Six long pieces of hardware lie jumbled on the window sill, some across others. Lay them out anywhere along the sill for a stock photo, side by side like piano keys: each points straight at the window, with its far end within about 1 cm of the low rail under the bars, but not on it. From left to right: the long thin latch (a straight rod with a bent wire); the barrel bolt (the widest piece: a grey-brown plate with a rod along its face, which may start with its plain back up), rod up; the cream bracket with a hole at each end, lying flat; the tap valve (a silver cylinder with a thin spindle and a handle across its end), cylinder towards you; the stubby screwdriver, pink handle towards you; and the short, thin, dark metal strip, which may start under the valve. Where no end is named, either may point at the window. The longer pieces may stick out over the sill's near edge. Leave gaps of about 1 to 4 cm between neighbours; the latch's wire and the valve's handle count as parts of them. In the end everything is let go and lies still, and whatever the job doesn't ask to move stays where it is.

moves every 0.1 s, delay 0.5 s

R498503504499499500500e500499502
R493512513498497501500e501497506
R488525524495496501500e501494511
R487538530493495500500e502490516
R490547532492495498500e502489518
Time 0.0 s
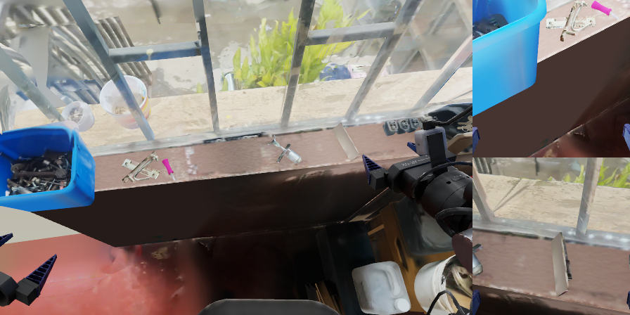C567 R578666328476556579596501529104e606669232 L398669278531559574592501461104e397627165

R497554529491497496500e501488518
R503553523492498494500e501489515
R508545516494499494500e501491511
R507528509496500496500e501494507
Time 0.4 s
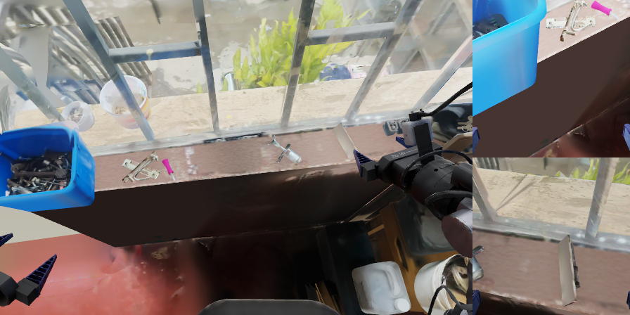C567 R573675337471560575594504534104e607667236 L398669278531559574592501461104e397627165

R504511503e500497503
R502502501
hold
hold
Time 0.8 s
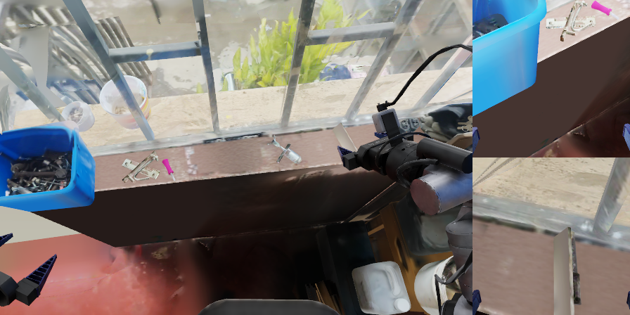C567 R573695347472569567593501537104e607663241 L398669278531559574592501461104e397627165

hold
R499507507500501500460
R498513513500501500460
R494514512500500500460
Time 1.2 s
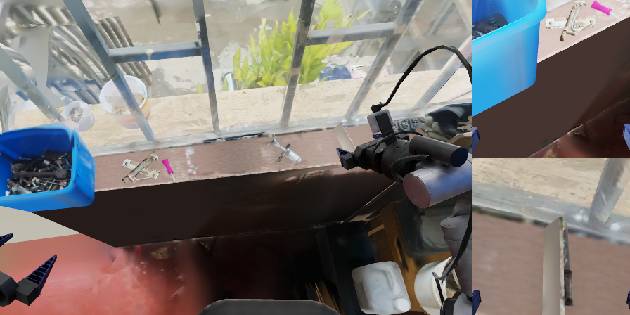C567 R574698348474571566593500537104e607662243 L398669278531559574592501461104e397627165

R495511510500500500467
R495509508499500501480
R496508507499500501493
R497504504
R497504502
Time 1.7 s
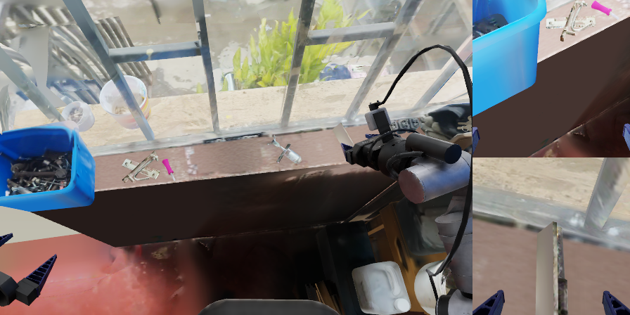C567 R574702352475571566593499536058e605663245 L398669278531559574592501461104e397627165

R496504503
R496505504
R496504504
R496505504
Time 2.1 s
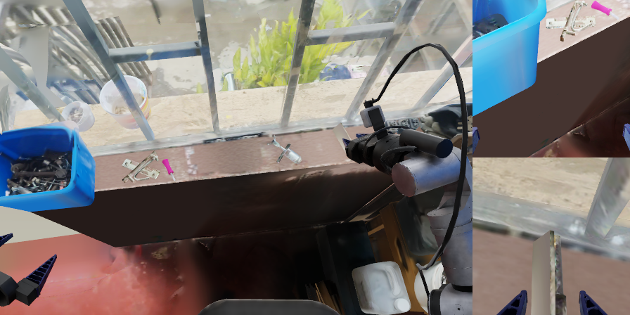C567 R573705354475571566593500536038e603664247 L398669278531559574592501461104e397627165

R496504503
R497502501
R498501500
R498501500
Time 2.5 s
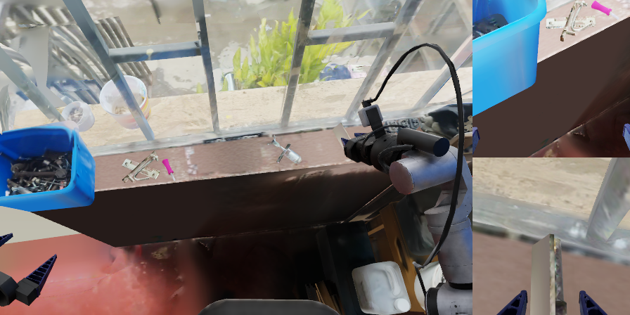C567 R572706356475571566593500536038e602664248 L398669278531559574592501461104e397627165

R498501500
R498501500
hold
hold
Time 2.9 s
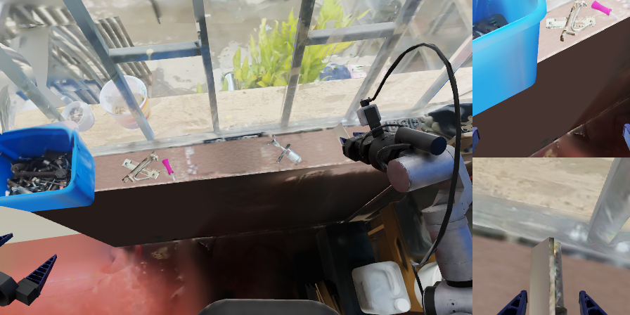C567 R572707356474571566593500536038e601665249 L398669278531559574592501461104e397627165

hold
R499500500500500500462
R499500500500500500461
R500500500500500500477
R501501499500501500492
R501501499500501500492
R501501499500500499492
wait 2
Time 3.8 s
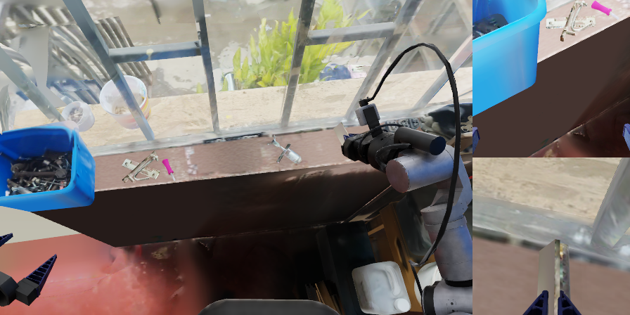C567 R571707357474571566593500536009e601665249 L398669278531559574592501461104e397627165

R500491499
R500480498
R498478500
R495479502503499499493
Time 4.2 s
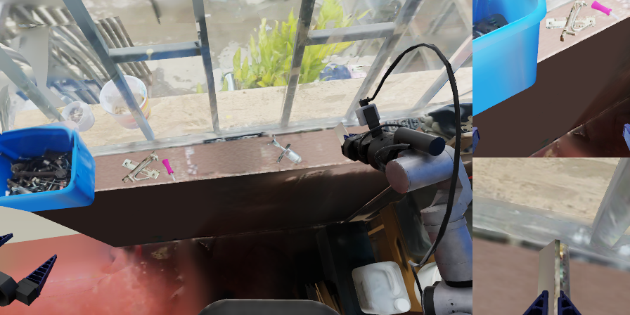C567 R571707357475570566593500536009e601665249 L398669278531559574592501461104e397627165

R496489501
R500493502
R501496502
R501496502
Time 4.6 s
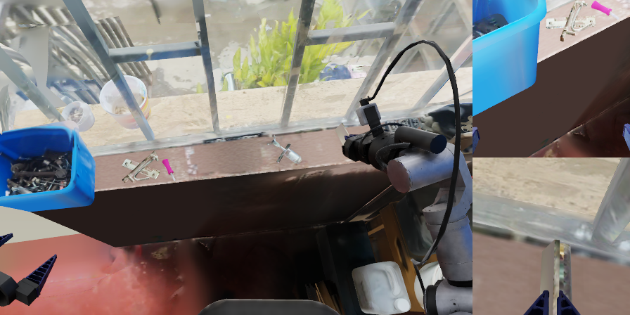C567 R571703355475571565593500536007e602664249 L398669278531559574592501461104e397627165

R501496502
R501496502
R500496502
R500497501
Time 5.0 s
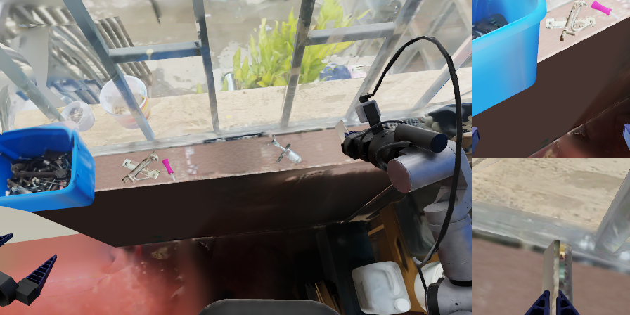C567 R570701355475571566593499537007e602663250 L398669278531559574592501461104e397627165

R500498500
hold
hold
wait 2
R489493498502499498494
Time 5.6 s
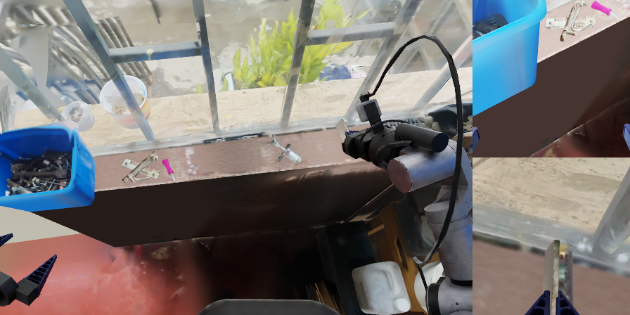C567 R570700356475570566593498537006e602663250 L398669278531559574592501461104e397627165

R479485496504497496494
R464478493505495493494
R457473492506495492494
R455475492506494493494
R462481493505495493494
R466483494505495494494
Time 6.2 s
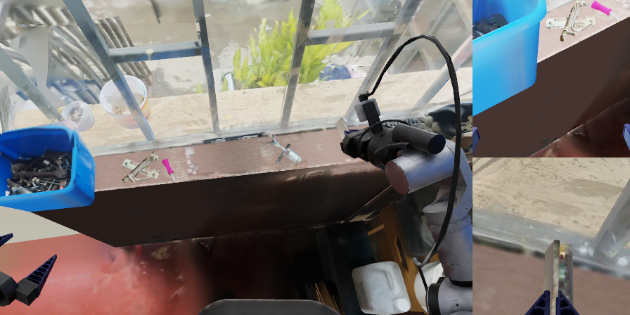C567 R566697355476569568593495538006e602663251 L398669278531559574592501461104e397627165

R464487493506495493494
R463492493507495490494
R464496492506494491495
R465501493506494491495
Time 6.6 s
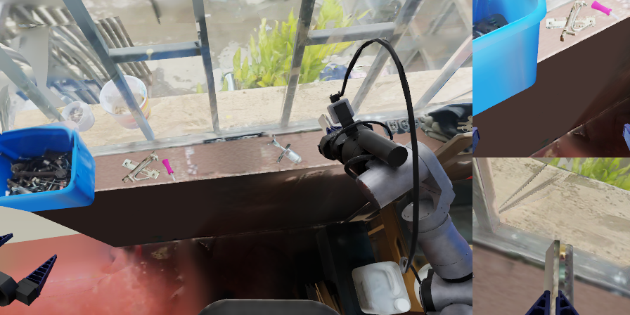C567 R552687352481566573589481541006e598662254 L398669278531559574592501461104e397627165

R465506493507495489495
R472507493505496492495
R473511493505495491495
R471515494507495488495
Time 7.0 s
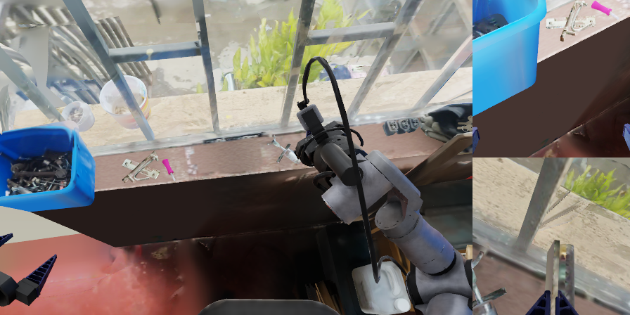C567 R538683350483561578583466544006e593663259 L398669278531559574592501461104e397627165

R475514493504496492495
R479515494504497491496
R475518496507496487496
R478518494504496491496
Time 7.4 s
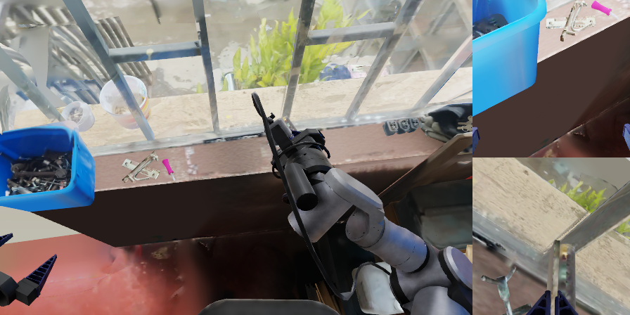C567 R528685348488555583574450544005e586666262 L398669278531559574592501461104e397627165

R480516495504497491496
R476517496506497488496
R478517494504497490496
R484515496503498492496
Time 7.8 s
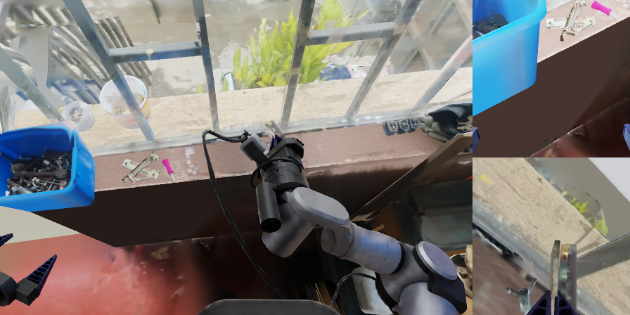C567 R518691346491549587563435543005e579669263 L398669278531559574592501461104e397627165

R485514497504498493496
R485514497503498494496
R488511498502499494496
R492505498501499497496
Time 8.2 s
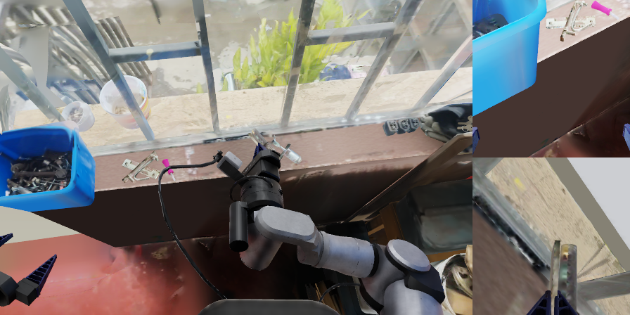C567 R510697344494543590552424540004e572672263 L398669278531559574592501461104e397627165

R496506499
R498507501
R499508500500500499496
R497507499
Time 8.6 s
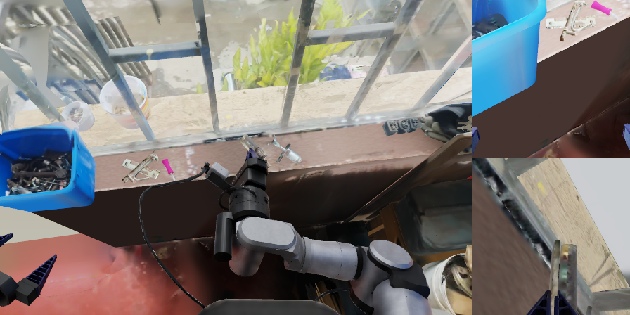C567 R505702344496540592544418537004e567674263 L398669278531559574592501461104e397627165

R497507499
R497506500
R497506500501500499496
R497505499
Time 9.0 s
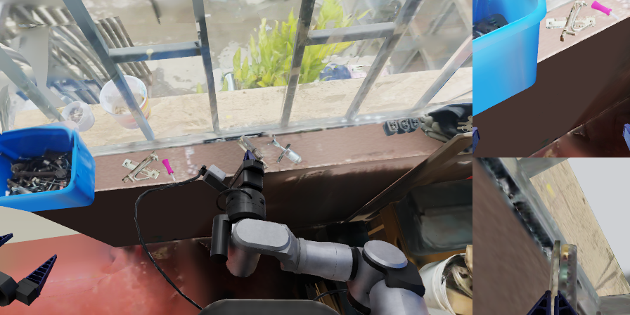C567 R504704344496539592543418537004e565674262 L398669278531559574592501461104e397627165

R498504498
R498501499e500497503
R498501499e500497503
hold
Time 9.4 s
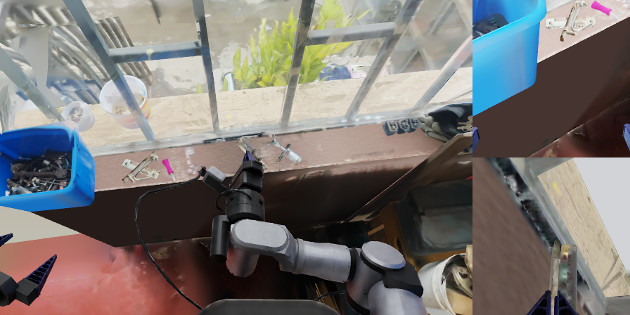C567 R504706344496539592542417536004e565675262 L398669278531559574592501461104e397627165

hold
hold
hold
hold
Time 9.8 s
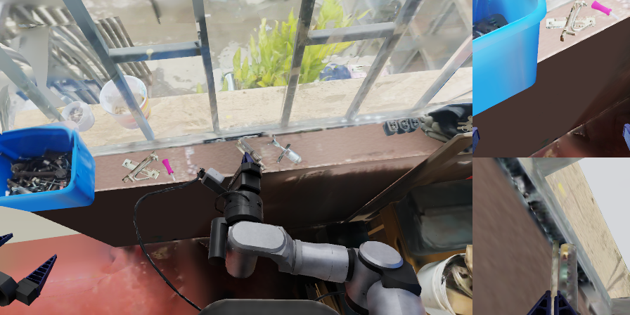C567 R503707344495539592542417537004e564675262 L398669278531559574592501461104e397627165

hold
R499500500500500500525
R500500500500500500525
R500500500500500500517
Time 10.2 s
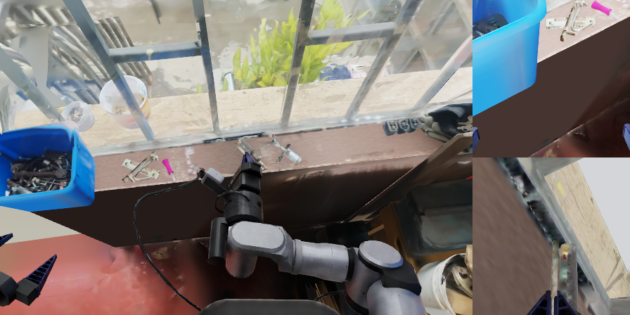C567 R503707344496539592542417537004e564675262 L398669278531559574592501461104e397627165

hold
hold
hold
hold
R500496493
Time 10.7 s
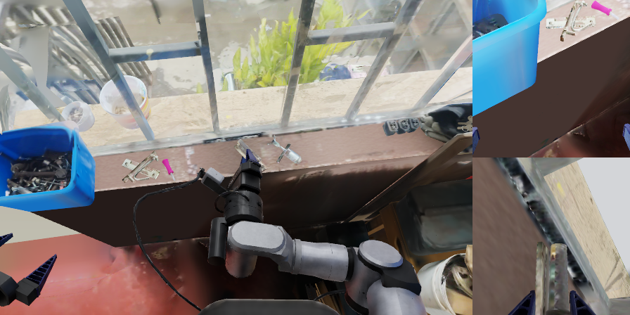C567 R503707344496538592542417536027e564674263 L398669278531559574592501461104e397627165

R500493485
R500489486
R500486490
R501485494498499502500
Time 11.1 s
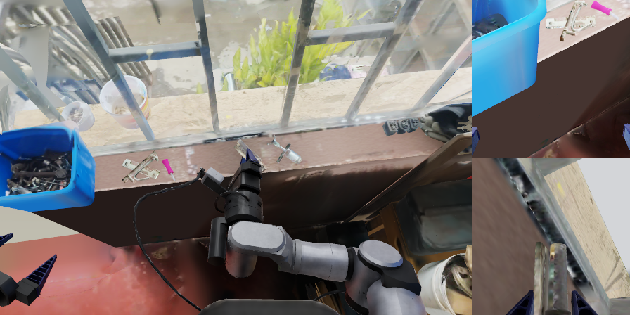C567 R503707344496538592542417536028e564675262 L398669278531559574592501461104e397627165

R502485497496499505500
R503490500496500505500
R502495501497500504500
R504498500493499507500
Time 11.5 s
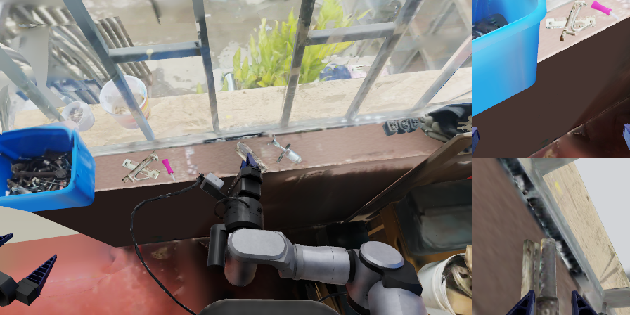C567 R503703339496539592542417537028e565674262 L398669278531559574592501461104e397627165

R505499500490499511500
R507497502489500513500
R507499501488500513500
R509498502488500513500
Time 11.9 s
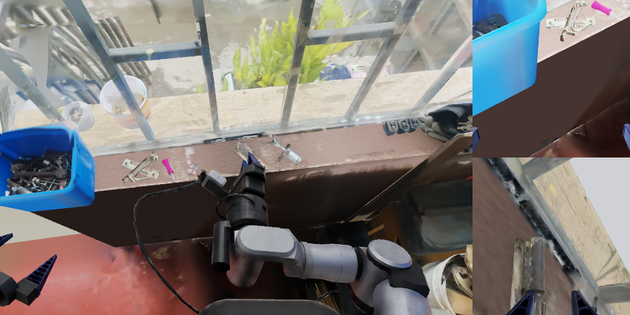C567 R504700338493544590546422542028e569673263 L398669278531559574592501461104e397627165

R508498501487500513500
R508497502487501513500
R508497502487501513500
R510499502487501512500
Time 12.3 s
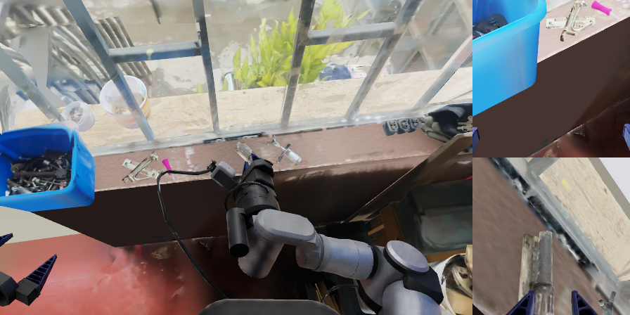C567 R506700337483557580558440555028e574672262 L398669278531559574592501461104e397627165

R510499503487501512500
R510500503486502512500
R511500504486502511500e503498500
R507499504493501506500
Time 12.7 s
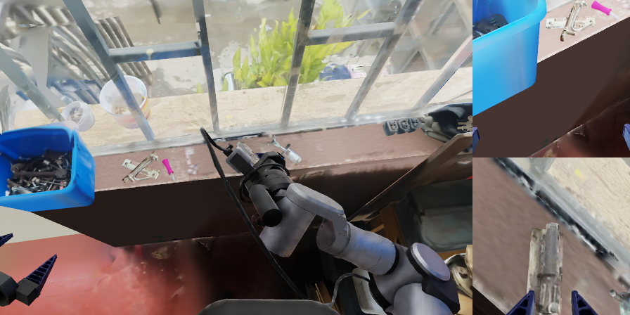C567 R508700337471568567567465565028e580669262 L398669278531559574592501461104e397627165

R505499502493502506500
R502501498489501508500
R505499502491502507500
R505499502491501507500
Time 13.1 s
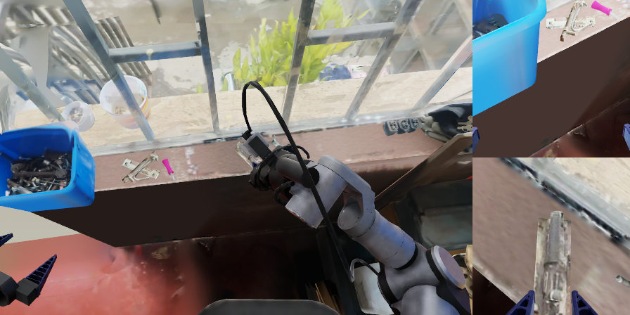C567 R512700337459575552571491570028e583668262 L398669278531559574592501461104e397627165

R506500501489501508500
R507500503491502506500
R504500502496501503500
hold
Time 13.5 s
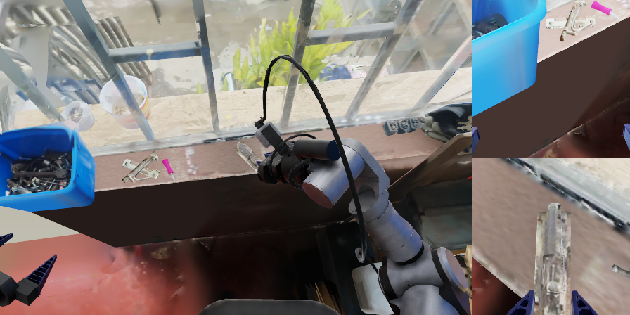C567 R513701337453577543573506568028e584667263 L398669278531559574592501461104e397627165

hold
hold
hold
R495507503500500500510
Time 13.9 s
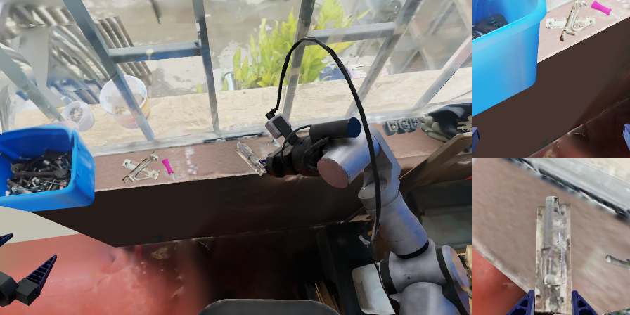C567 R515701337447577535572520566028e583665264 L398669278531559574592501461104e397627165

R491513505500500500510
R489514503499499500505
R491511503
R492509503
R493507501
R496503501
